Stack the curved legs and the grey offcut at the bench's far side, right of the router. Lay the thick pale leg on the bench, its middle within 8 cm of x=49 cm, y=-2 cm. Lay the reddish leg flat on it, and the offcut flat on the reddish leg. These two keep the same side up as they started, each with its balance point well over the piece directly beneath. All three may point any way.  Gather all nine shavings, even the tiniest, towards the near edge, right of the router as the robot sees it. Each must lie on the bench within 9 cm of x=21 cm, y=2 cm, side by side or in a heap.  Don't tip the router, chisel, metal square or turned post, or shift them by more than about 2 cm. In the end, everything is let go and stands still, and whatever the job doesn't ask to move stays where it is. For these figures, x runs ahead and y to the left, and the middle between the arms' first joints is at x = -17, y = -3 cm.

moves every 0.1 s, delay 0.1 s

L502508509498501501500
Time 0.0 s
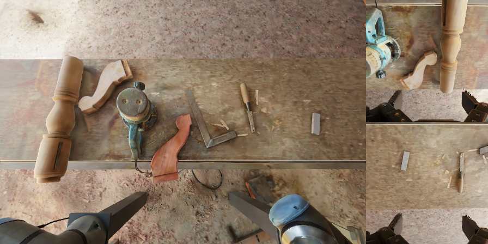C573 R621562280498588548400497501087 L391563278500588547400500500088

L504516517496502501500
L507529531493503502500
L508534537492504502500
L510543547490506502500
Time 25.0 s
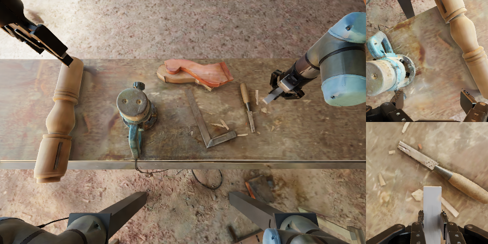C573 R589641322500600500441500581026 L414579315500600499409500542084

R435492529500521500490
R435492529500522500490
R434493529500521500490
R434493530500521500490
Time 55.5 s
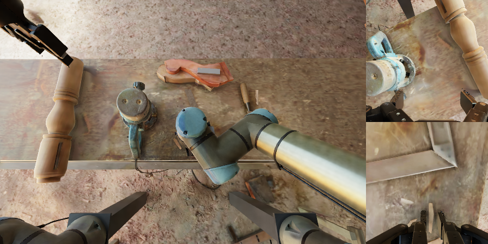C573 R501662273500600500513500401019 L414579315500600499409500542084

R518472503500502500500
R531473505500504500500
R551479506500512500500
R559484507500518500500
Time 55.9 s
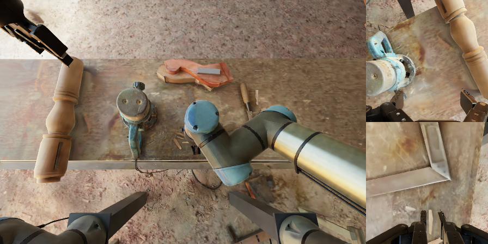C573 R508653274500600500509500400019 L414579315500600499409500542084

R569491508500524499500
R569494509500524500500
R571498509500524500500
R570499509500524500500
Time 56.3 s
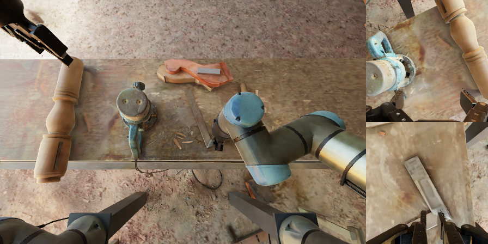C573 R532650277500600500482500402019 L414579315500600499409500542084

R570500509500524500500
R571500509500524500500
R570501508500523500500
R567502508500523500500
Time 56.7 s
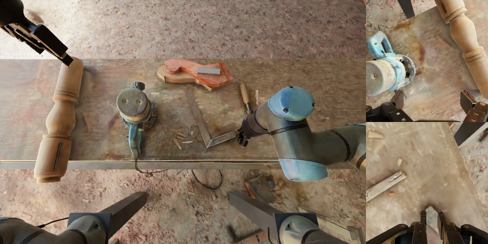C573 R557650280500600500454500411019 L414579315500600499409500542084

R559505507500520500500
R553506507500518500500
R537510505500512500500
R526514503500508500500
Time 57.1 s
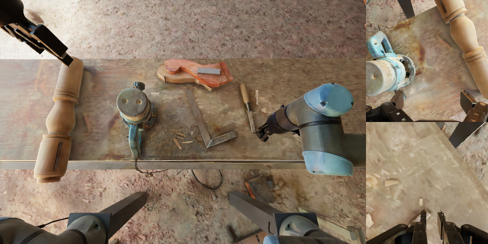C573 R578651283500600500434500425019 L414579315500600499409500542084

R511512501
R505506500
hold
hold
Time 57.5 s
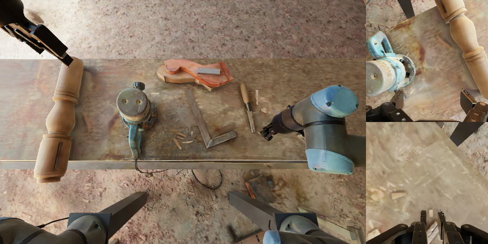C573 R583654283500600500430500429019 L414579315500600499409500542084

R500509500500501500500
R500517500500502500500
R500521500
R500517500
R500512499
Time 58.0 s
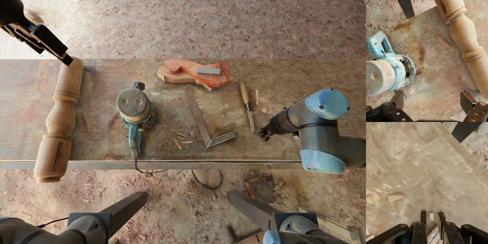C573 R583660283500600500429500430019 L414579315500600499409500542084

R500509499
R500507499
R500506500
R500503500
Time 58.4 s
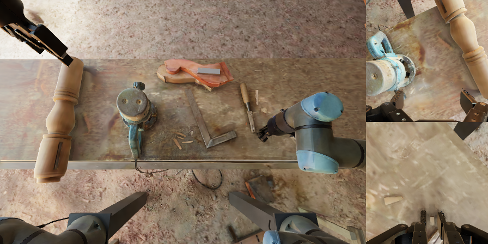C573 R583663283500600500429500430019 L414579315500600499409500542084

hold
hold
hold
R500500500499501500481
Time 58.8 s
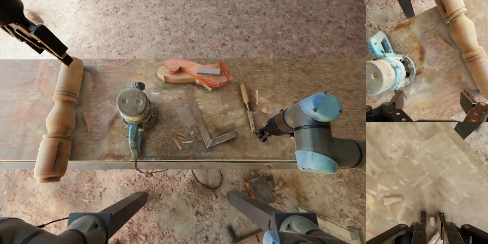C573 R583663283500600500429500430019 L414579315500600499409500542084

R500500500499501500481
R500500500500500500483
R500501500500500500495
R500500500500500500495
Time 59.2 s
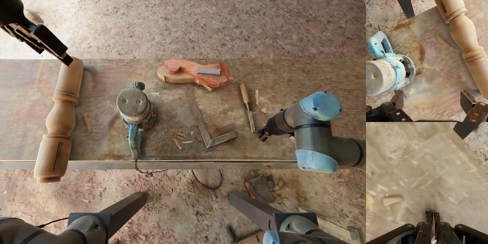C573 R583663283500600500428499430005 L414579315500600499409500542084

R500500500500500500495
hold
R500499500
R500493500
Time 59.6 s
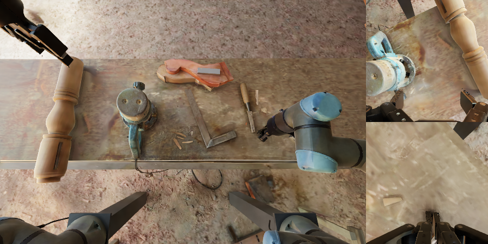C573 R583663283500600500429499430005 L414579315500600499409500542084

R500488500
R500481501
R500478501
R500484501
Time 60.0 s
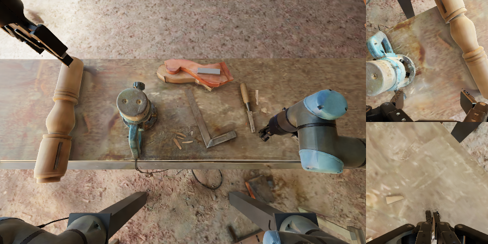C573 R583659283500600499429499430005 L414579315500600499409500542084

R500493500
R500500500
hold
R492491501
R485482501
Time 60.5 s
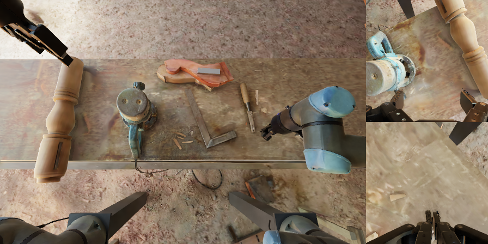C573 R583656283500600500429499430005 L414579315500600499409500542084

R467480502
R455486501
R439494502
R433497501
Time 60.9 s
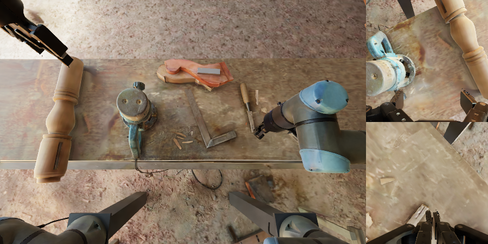C573 R570650284499600500428499430005 L414579315500600499409500542084

R429501502
R429502501
R429504502
R429504502
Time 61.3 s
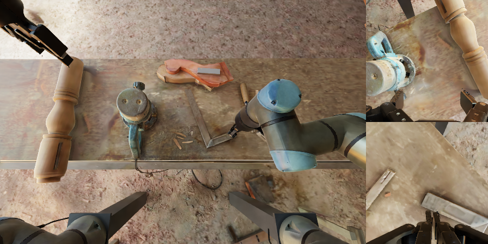C573 R542650284499600500429499430005 L414579315500600499409500542084

R430505502
R430506501
R432508501
R434510501
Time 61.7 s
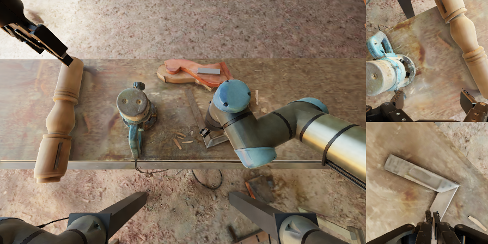C573 R520652285499600500429499430005 L414579315500600499409500542084

R445514501
R454517501
R471519501
R481519501
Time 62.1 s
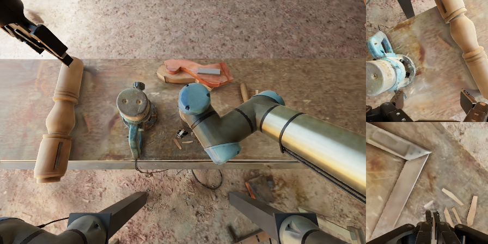C573 R501657285500600500429499430005 L414579315500600499409500542084

R493516500
R497513500
R500507500500500499514
R500504499500500499513
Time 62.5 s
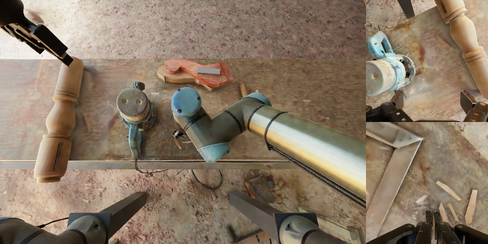C573 R498662286500600500429499430005 L414579315500600499409500542084

R500501499500500500513
hold
hold
hold
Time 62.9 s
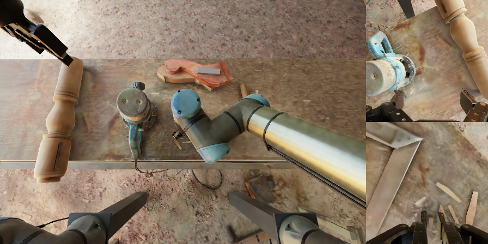C573 R498663285500600499428499430018 L414579315500600499409500542084

hold
R501489501
R503478501
R518471506500502500500
R531472509500504500500
